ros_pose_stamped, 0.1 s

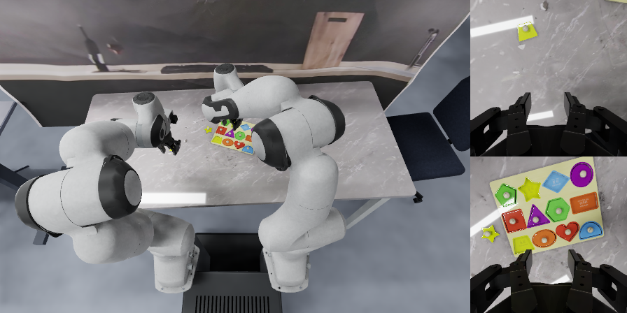R 522 2 149, 0 -1 -100, -56 -83 1, 46. L 382 259 161, -1 0 -100, -21 -98 0, 43. Camera -198 -43 1121, 49 2 -87, -1 -100 -2
right_pose: {position: {x: 0.5217, y: 0.0018, z: 0.1486}, orientation: {x: 0.957, y: -0.290, z: 0.000, w: 0.005}}
right_gripper: {position: 0.0455}
left_pose: {position: {x: 0.3824, y: 0.2595, z: 0.1607}, orientation: {x: 0.995, y: -0.104, z: -0.003, w: 0.002}}
left_gripper: {position: 0.0425}

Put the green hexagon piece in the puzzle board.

right_pose: {position: {x: 0.5185, y: 0.0006, z: 0.1507}, orientation: {x: 0.958, y: -0.285, z: -0.005, w: 0.002}}
right_gripper: {position: 0.0451}
left_pose: {position: {x: 0.3824, y: 0.2595, z: 0.1607}, orientation: {x: 0.995, y: -0.103, z: -0.004, w: 0.002}}
left_gripper: {position: 0.0427}
